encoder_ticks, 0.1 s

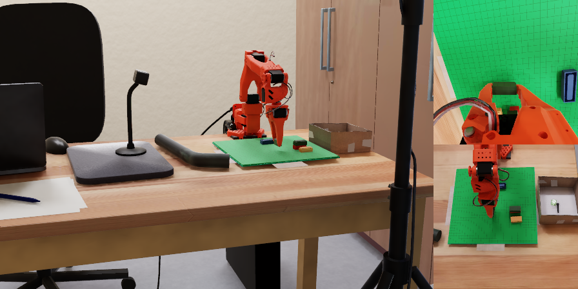R joints -1 6 11 68 -4, 221 5 31, 9 0 -100, -99 9 -9, 30. Camera 1508 -502 352, -94 25 -24, 26 97 0
2032,2118,2170,2818,2002,30

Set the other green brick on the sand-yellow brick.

2039,1939,2409,2597,2231,24
